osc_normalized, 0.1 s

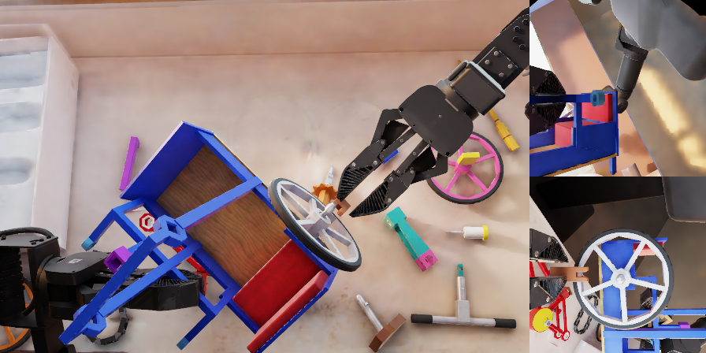R 354 -58 267, -56 67 -48, 70 69 15, 17. L 239 114 311, -7 -98 21, 46 -22 -86, 10. Camera 159 0 909, 32 6 -94, 2 -100 -6

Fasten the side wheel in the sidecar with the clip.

[-0.011, 0.014, 0.015, 0.001, 0.000, 0.009, 1.00, 0.000, 0.000, 0.000, 0.000, 0.000, 0.000, 1.00]
